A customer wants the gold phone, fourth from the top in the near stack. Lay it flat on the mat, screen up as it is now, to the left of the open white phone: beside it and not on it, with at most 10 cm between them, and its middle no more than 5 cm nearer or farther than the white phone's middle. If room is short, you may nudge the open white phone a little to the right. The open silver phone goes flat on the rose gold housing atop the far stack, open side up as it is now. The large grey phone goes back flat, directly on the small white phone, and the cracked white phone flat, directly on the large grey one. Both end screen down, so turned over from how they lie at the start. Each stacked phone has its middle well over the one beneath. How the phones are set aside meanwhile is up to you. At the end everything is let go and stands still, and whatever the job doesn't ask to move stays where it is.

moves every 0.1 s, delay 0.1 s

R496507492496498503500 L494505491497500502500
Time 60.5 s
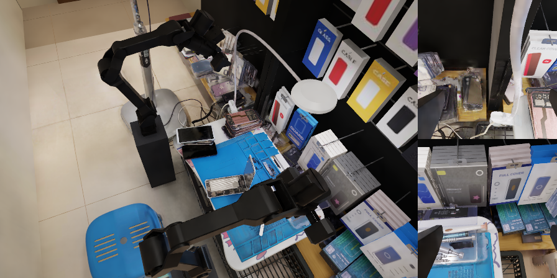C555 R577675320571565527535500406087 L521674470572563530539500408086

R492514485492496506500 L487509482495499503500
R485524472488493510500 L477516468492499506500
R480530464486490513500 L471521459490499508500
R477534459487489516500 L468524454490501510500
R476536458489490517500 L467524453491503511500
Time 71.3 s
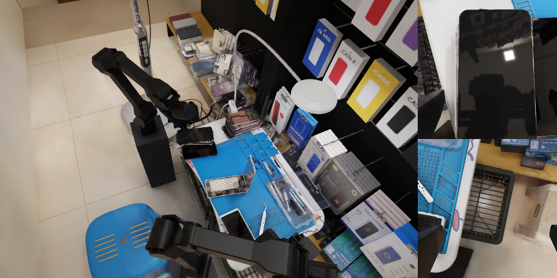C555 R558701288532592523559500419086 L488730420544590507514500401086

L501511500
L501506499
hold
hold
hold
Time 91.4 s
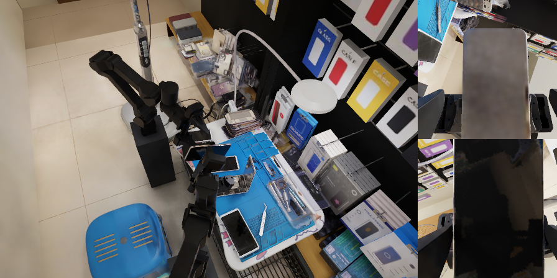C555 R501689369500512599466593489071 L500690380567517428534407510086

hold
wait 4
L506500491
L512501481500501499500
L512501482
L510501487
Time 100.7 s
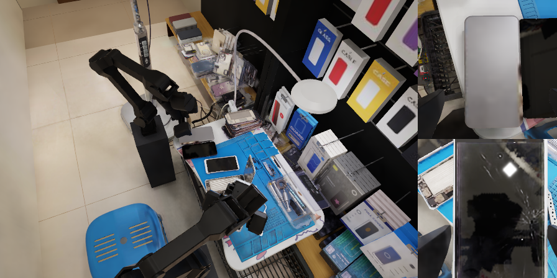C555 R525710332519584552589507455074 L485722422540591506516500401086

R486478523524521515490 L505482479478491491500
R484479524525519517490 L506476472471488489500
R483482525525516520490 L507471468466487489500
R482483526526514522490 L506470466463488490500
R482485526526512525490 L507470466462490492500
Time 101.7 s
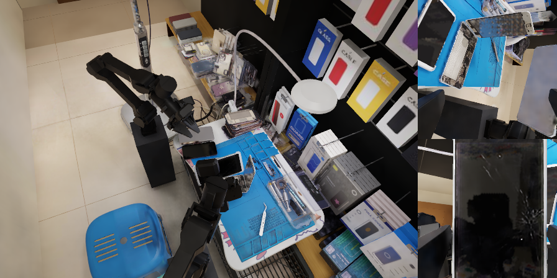C555 R509695357513540591523588458073 L492699394567550445533414462086

R484488521518500531490 L517479471467501501500
R484489521517498530490 L517484475472503500500
R489491516512499523490 L510492487485502500500
R491494511508498517490 L503498496495501501500
R496496505504499508490
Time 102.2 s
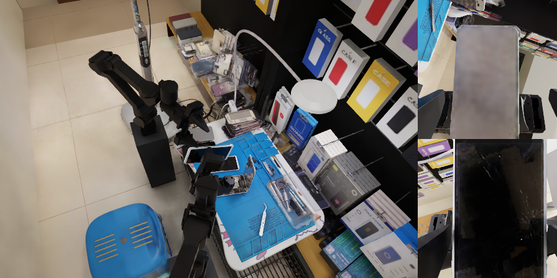C555 R501689368501514599471595487073 L500689380567515428533406511086

R499499501501500503490
hold
hold
hold
hold
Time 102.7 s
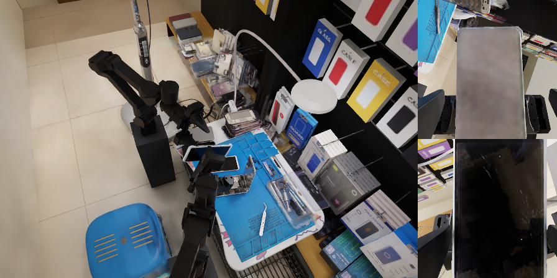C555 R501689369500513599466593488073 L500690381568516428534406511086

R499498500
hold
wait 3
L504501489
L509502480
L510502480499500500500
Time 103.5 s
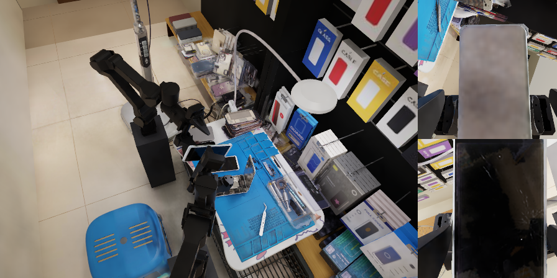C555 R501689369500513599466593488073 L501690378567517428534406510086

L509502487
L508502490
L509501491
L506501494
L502501498
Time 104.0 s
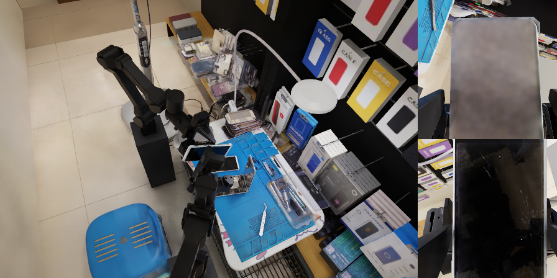C555 R501689369500513599466593488073 L505691371567516428534406510086

hold
hold
L500500501500500500477
L500500501500500500477
L500500500500500500487
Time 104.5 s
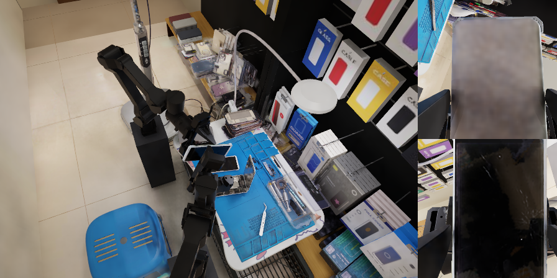C555 R501689369500513599466593488073 L506691371567516427534406510075

L500501500500500501489
L500499500500500500489
L500500500500500500489
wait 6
R500501499500500500514
R501500499500500500513
R500500499500500500510
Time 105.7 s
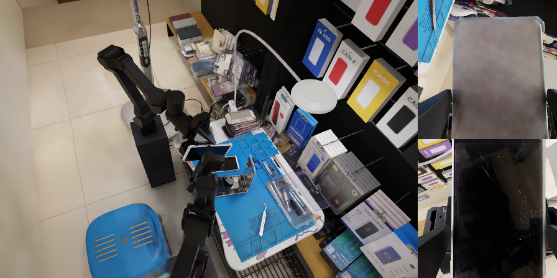C555 R501689369500512599466593488082 L506691371567517427534407510074

hold
R501499488500500499500 L490499512502500500490
R502498476 L480498525503499499490
R510503466494505495500 L480506535515497499490
R517505462490509491500 L484515538526496498490
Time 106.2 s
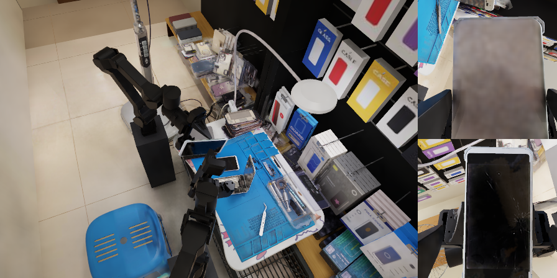C555 R502688362502513599468594488086 L501691378568520429534406507074

R527508464486513487500 L490518538534496498490
R531512469483515485500 L495523535537498499490
R528510476484513487500 L497523533538501500490
R521508481486510491500 L497524532539503502490
R511503490493505496500 L497524532538505504490
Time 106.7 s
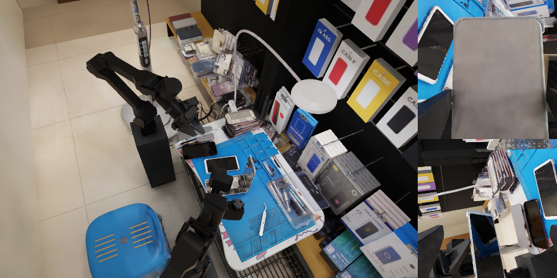C555 R514692347526534590484594470086 L496702396568555453533419452074

R503501497 L498524532538507506490
L498523532537510509490
L497523532536511510490
L497524532534513512490
L497526531532514514490
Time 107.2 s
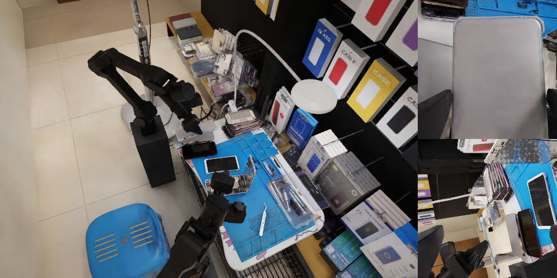C555 R516692345530536588486593467086 L494713413553584487528468409074

L498531526523511512490
L500534519515508508490
L501536513507503504490
L501537508503501502490
L501528504
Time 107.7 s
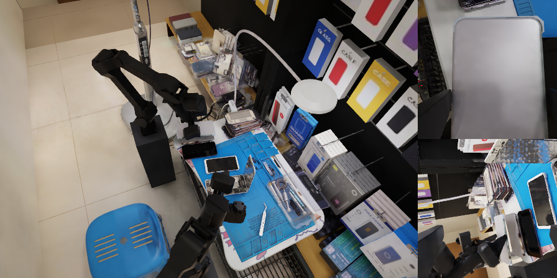C555 R516692345530536588486593467086 L493727423539592506515500401074

L501519502
L501512500
L500511500
L499506500
L499503500
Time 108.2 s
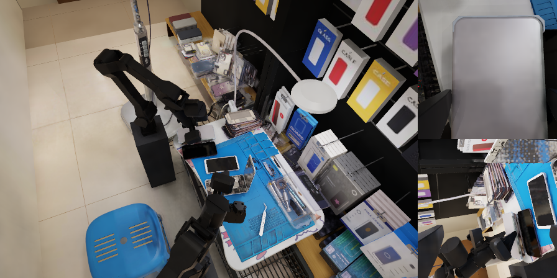C555 R516692345530536588486593467086 L494737424539592507516500401074

hold
L498502500
L499501500
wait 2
L499500500500501500514
L499500500500501500513
L497486500500500500510
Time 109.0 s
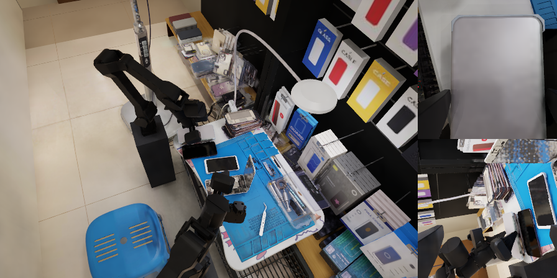C555 R516692345530536588486593467086 L494737424539592506515500401082

L495471499
L486457498
L476453498500499500500
L477458497
L481467498
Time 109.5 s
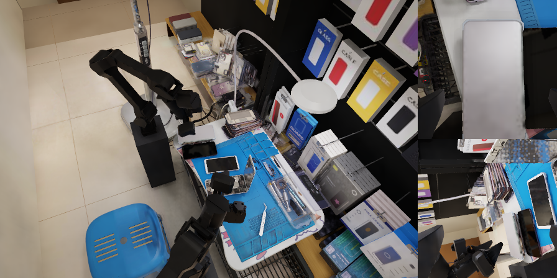C555 R516692345530536588486593467086 L487720423538592507516501401085

L490482499
L497493500
hold
hold
hold
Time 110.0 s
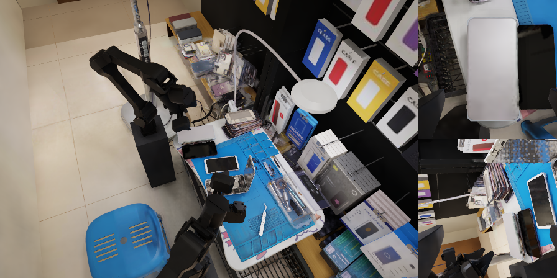C555 R516692345530536588486593467086 L484714423539592507516501401085

hold
hold
hold
hold
hold
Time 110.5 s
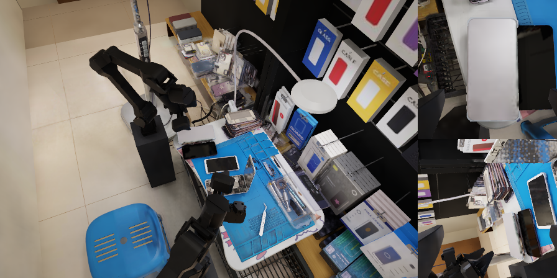C555 R516692345530536588486593467086 L484714423539592507516500401085

hold
hold
hold
hold
hold
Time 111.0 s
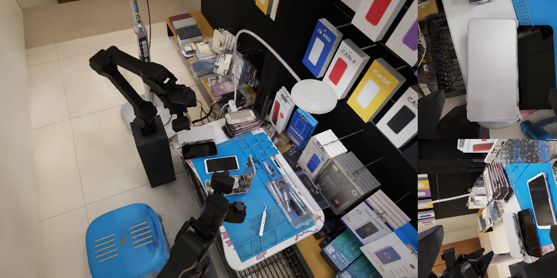C555 R516692345530536588486593467086 L484714423539592507516500401085

done
